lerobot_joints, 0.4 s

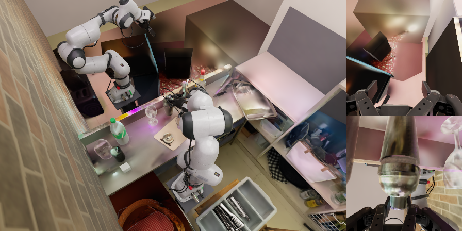R joints 22 2 37 -146 126 132 25, 184 77 216, -16 93 -33, -98 -18 -1, 36. L joints 4 -65 6 -159 4 123 6, 349 531 417, 50 3 -87, 1 -100 -2, 90. Camera -283 -635 1368, 30 42 -86, 81 -58 0
{"right_j1.pos": 21.9, "right_j2.pos": 2.1, "right_j3.pos": 37.3, "right_j4.pos": -146.4, "right_j5.pos": 125.7, "right_j6.pos": 131.6, "right_j7.pos": 25.3, "right_grip.pos": 40, "left_j1.pos": 3.7, "left_j2.pos": -64.6, "left_j3.pos": 6.1, "left_j4.pos": -158.7, "left_j5.pos": 4.0, "left_j6.pos": 123.4, "left_j7.pos": 5.8, "left_grip.pos": 100}

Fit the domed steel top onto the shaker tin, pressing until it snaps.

{"right_j1.pos": 22.0, "right_j2.pos": 5.8, "right_j3.pos": 37.0, "right_j4.pos": -146.0, "right_j5.pos": 126.8, "right_j6.pos": 131.6, "right_j7.pos": 21.2, "right_grip.pos": 0, "left_j1.pos": 3.7, "left_j2.pos": -64.6, "left_j3.pos": 6.1, "left_j4.pos": -158.7, "left_j5.pos": 4.0, "left_j6.pos": 123.4, "left_j7.pos": 5.8, "left_grip.pos": 100}
